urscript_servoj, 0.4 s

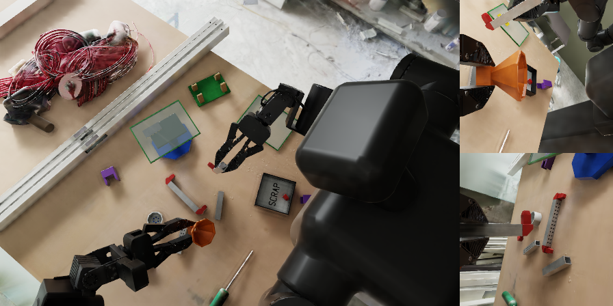R joints 8 -23 27 -147 -154 -37 -69, 266 54 200, 11 86 -50, -97 0 -23, 18. L joints -92 78 -126 -92 32 -64 -65, 226 234 193, -39 -76 -53, -68 62 -39, 25. Camera 137 185 964, 17 -22 -96, -79 -62 0
servoj([0.1460, -0.3946, 0.4677, -2.5650, -2.6962, -0.6436, -1.1987]) # right
rq_move(210) # right
servoj([-1.6044, 1.3698, -2.2025, -1.6100, 0.5578, -1.1224, -1.1299]) # left
rq_move(193) # left

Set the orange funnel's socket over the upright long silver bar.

rq_move(255) # right
servoj([-1.5949, 1.4086, -2.2186, -1.7255, 0.6443, -1.0397, -1.0471]) # left
rq_move(255) # left
